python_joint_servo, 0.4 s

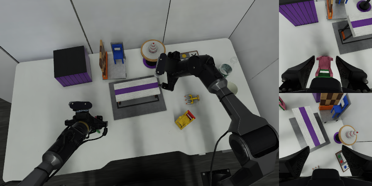R joints 14 111 -93 19 52 -68, 450 -129 180, 35 36 -86, 92 -31 24, 99. L joints -26 86 -42 23 24 -35, 315 192 102, 48 -7 -87, -15 -99 0, 66. Camera 109 12 860, 36 -4 -93, -12 -99 0
right.servo_j([0.247, 1.933, -1.631, 0.328, 0.916, -1.195])
right.gripper.move(0.099)
left.servo_j([-0.455, 1.493, -0.741, 0.394, 0.422, -0.606])
left.gripper.move(0.066)

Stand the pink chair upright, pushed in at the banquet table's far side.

right.gripper.move(0.100)
left.servo_j([-0.452, 1.510, -0.740, 0.409, 0.402, -0.620])
